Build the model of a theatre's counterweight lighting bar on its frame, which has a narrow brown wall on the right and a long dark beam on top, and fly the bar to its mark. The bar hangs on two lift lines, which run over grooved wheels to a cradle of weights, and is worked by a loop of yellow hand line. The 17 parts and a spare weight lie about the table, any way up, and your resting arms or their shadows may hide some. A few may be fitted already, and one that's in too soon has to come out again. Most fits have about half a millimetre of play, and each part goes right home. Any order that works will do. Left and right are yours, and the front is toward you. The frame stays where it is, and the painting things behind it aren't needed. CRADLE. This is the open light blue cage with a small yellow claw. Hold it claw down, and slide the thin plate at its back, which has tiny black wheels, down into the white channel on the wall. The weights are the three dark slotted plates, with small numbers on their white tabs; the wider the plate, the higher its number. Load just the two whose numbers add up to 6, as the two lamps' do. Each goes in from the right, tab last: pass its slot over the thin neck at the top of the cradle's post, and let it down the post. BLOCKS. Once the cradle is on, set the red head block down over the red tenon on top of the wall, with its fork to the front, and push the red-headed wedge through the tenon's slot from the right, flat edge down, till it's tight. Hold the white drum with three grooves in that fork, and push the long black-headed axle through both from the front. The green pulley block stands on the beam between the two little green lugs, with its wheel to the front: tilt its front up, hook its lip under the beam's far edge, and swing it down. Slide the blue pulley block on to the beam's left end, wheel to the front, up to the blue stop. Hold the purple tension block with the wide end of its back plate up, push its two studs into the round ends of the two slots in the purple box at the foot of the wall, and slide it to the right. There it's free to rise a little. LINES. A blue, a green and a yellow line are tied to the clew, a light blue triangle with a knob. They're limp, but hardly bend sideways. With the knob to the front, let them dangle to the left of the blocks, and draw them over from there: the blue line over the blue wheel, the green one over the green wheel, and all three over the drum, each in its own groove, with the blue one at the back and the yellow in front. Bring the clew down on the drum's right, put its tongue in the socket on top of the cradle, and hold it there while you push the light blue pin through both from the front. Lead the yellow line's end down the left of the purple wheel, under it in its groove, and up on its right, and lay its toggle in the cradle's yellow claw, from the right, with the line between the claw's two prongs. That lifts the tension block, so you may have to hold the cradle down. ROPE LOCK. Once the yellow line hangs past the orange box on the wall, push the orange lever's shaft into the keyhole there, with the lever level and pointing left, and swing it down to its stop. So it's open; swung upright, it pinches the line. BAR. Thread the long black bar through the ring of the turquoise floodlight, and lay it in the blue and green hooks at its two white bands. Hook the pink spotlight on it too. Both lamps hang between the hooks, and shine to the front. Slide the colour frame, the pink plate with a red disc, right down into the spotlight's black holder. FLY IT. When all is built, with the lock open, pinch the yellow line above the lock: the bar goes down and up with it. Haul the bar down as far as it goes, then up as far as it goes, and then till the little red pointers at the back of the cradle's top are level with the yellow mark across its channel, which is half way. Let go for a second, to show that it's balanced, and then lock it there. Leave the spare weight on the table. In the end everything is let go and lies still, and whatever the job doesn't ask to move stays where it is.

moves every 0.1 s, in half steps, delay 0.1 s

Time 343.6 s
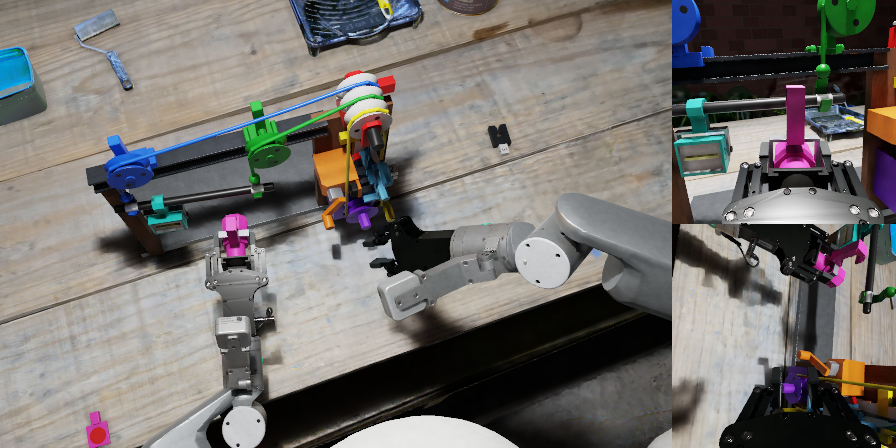C567 R517699326426564522473442577023e637661279 L464711338486475596599503515044e411709227

R557500526484516531500 L492496548e526524510
R556500527484516531500 L493492531e516520494
R556500529486516531500 L493500508
R556500527486516531500
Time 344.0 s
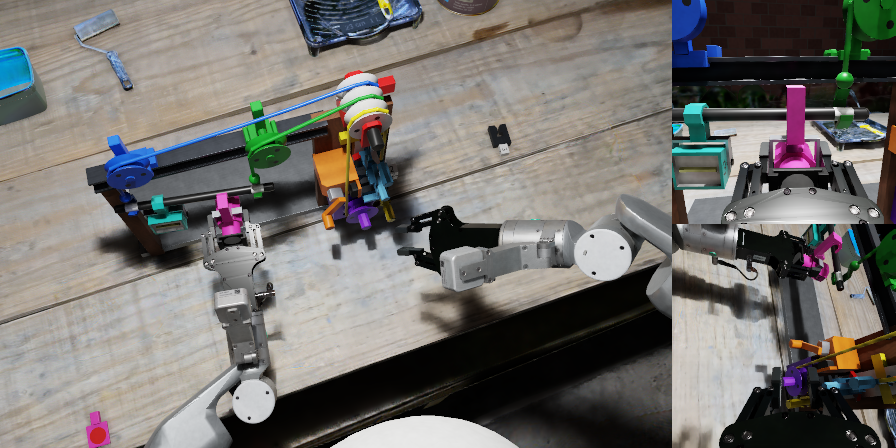C567 R527697330415547524494446584023e644665263 L463711344483475596599501517044e416713229

R557500526484516531500
R557502526484516531500
R556502527486516531500
R556502527486514531500e504488472 Le505510489
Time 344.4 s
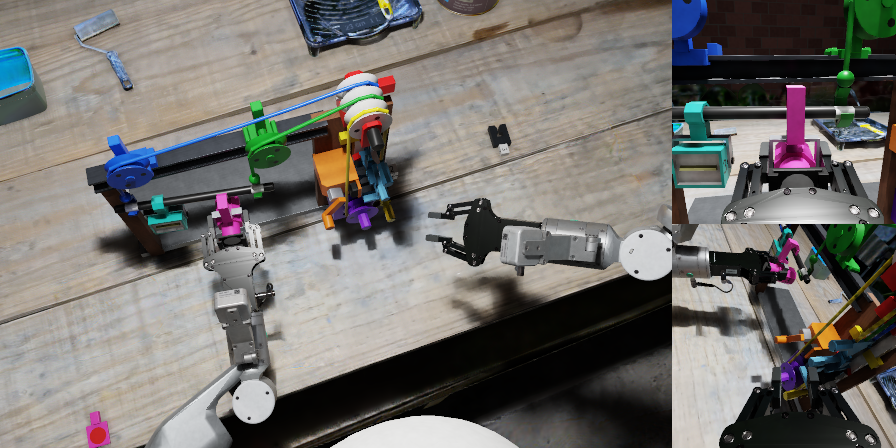C567 R538696335409529529514456589023e646666254 L463711344483475595599501517044e416714229

R556502527484514531500e502484480 Le508512488
R557506526485516529500
R558504524485514529500
R555502525485514529500
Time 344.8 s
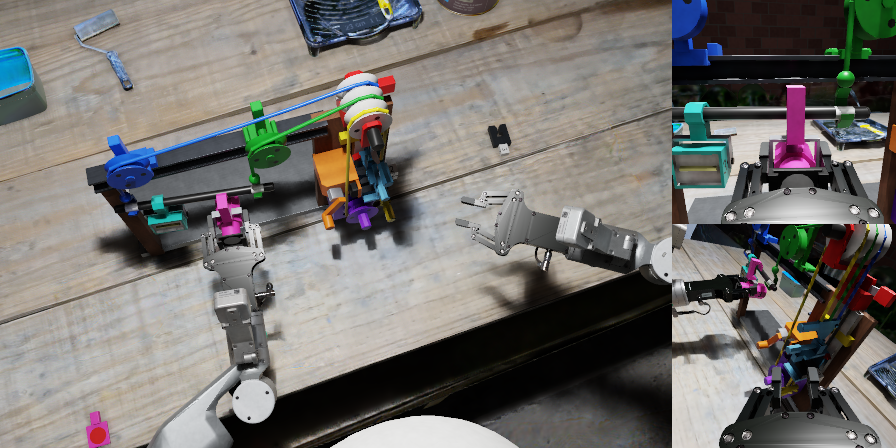C567 R548695340407510536531471590023e646665250 L463711344484475596599500517044e417715228

R555504525487514529500
R551504519488512528500
R543506517489510522500
R533502514490508518500 Le505510489
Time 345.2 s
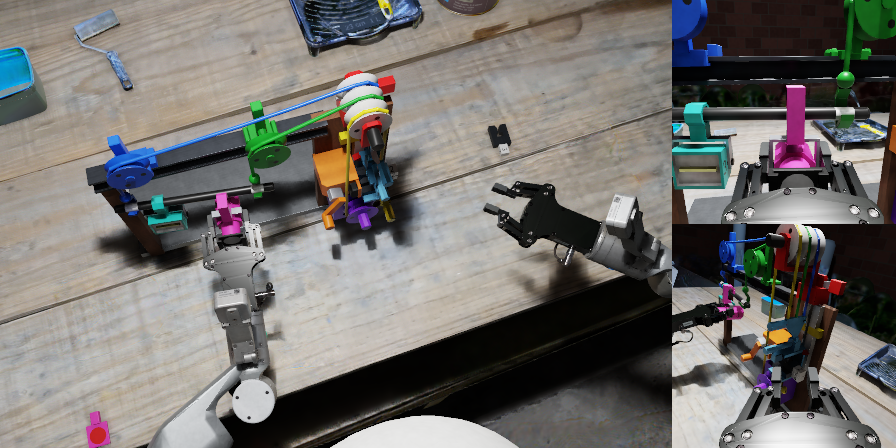C567 R558694344410494543544486589023e646665249 L463711344483475595599501517044e417715227

R519504508495504509500 Le505510489
R513504506496504507500
R515500507495504511500
R515502507495504509500
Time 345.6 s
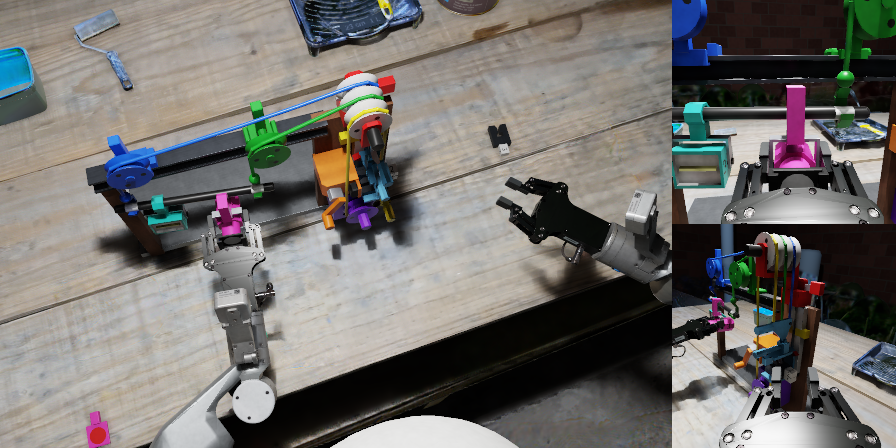C567 R562694346412488547548493588023e646665250 L463711344484475595599501517044e417716227

R513502506496502507500
R513502506498502508500e499492510
R513502506498504508500e499492510
R511504503496502507500
